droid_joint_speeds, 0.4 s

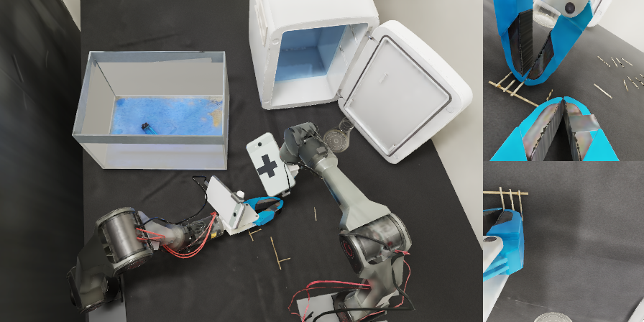R joints 9 109 -84 7 66 47, 328 -137 13, 2 10 -100, 91 41 6, 1. L joints 15 119 -36 1 -56 111, 261 -132 19, 47 -80 -38, -69 -60 40, 0. Camera 20 -30 968, 36 1 -93, 7 -100 1

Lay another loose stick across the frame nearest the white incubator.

[0.00, 0.00, 0.00, 0.00, 0.00, 0.00, 1.00, 0.00, 0.00, 0.00, 0.00, 0.00, 0.00, 1.00]
